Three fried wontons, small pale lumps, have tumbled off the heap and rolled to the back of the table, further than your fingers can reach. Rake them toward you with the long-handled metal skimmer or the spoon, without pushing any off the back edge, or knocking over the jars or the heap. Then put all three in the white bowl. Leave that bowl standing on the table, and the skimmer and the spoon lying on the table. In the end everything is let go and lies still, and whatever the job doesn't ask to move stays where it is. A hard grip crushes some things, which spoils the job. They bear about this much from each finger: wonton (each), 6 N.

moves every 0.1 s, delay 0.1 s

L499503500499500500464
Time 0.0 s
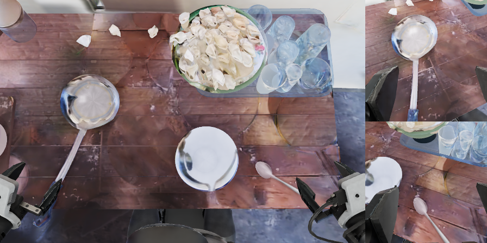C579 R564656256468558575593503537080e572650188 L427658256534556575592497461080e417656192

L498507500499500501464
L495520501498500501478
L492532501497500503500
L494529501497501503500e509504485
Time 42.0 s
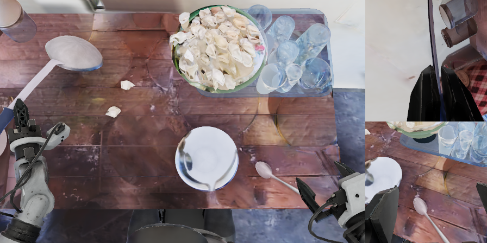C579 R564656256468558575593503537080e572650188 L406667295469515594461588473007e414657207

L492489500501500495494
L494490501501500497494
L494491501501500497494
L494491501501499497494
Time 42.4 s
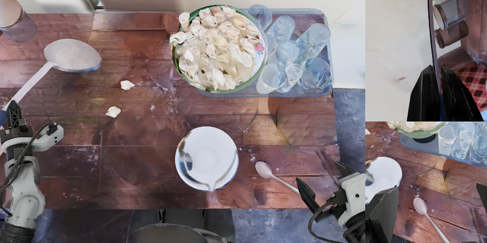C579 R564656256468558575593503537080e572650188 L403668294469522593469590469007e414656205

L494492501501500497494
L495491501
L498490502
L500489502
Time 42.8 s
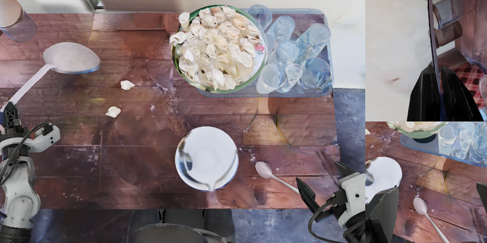C579 R564656256468558575593503537080e572650188 L401669294469525592472590466007e414656205

L500489503503500501494
L500488503503500501494
L500488503503500501494
L500489502503500501494
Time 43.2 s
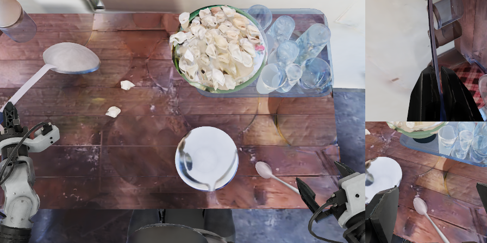C579 R564656256468558575593503537080e572650188 L401668294469524592472590467007e414656205

L501493502
L501496501
L501498501
hold
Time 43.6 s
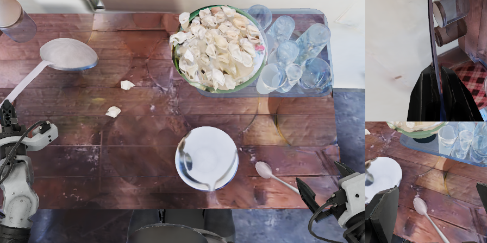C579 R564656256468558575593503537080e572650188 L401666295469522592472591468007e414656205

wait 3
L498500500501499500494
L496499500502498500494
L492500498503494500494
L488501496505491500494
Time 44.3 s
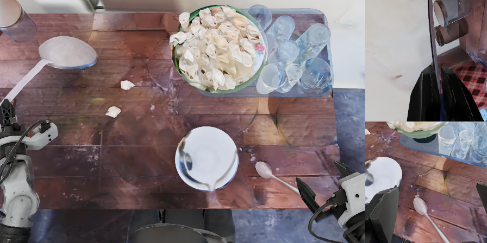C579 R564656256468558575593503537080e572650188 L400665295467521592473591470007e414657206

L489509497504492501494
L492518498502494501494
L496523499
L496525498
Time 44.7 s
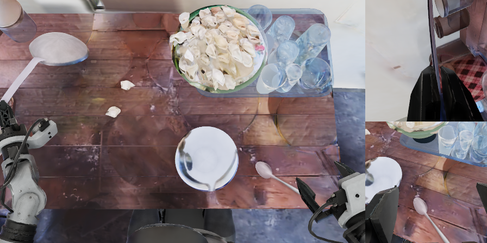C579 R564656256468558575593503537080e572650188 L398669294460517590475592471007e414659207

L498522498
L498518498
L499513494
L499510491
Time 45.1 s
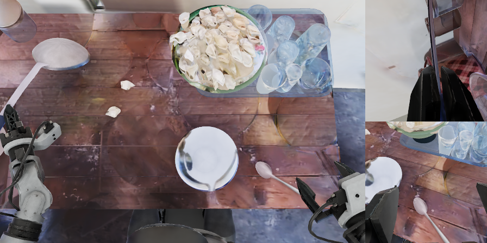C579 R564656256468558575593503537080e572650188 L397675294459517590475592471007e415661207

L499506485
L500501482501500500494
L500500475500499500494
L500499472
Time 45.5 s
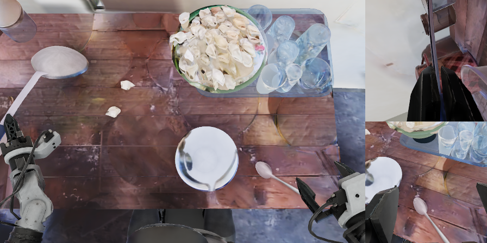C579 R564656256468558575593503537080e572650188 L396677288458517589475592470007e416661202

L500499466500499500494
L501500462500498500494
L502498475
L503498476
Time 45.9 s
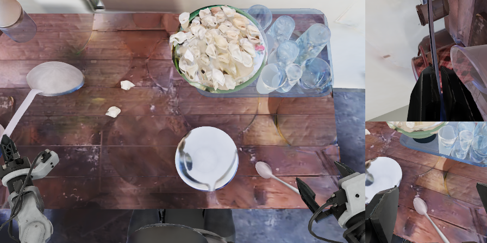C579 R564656256468558575593503537080e572650188 L395677276455518587477592470007e419660191

L502500469499500500494
L502500474
L504498475500500500494
L504501469500499500494
